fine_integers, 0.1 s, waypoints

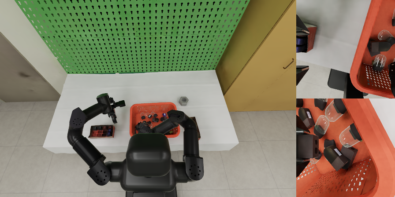R 419 57 131, 53 5 -85, 33 91 25, 36. L 430 296 213, -32 -16 -93, -89 -29 35, 53. Camera -89 -21 1403, 53 3 -85, 1 -100 -2
41871,5686,13060,5275,25467,2125,3624,42958,29593,21324,22791,-16465,-2435,5338

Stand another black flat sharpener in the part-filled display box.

41402,6928,13815,3043,24957,2271,0,43301,26419,22093,22720,-15624,-2867,5464
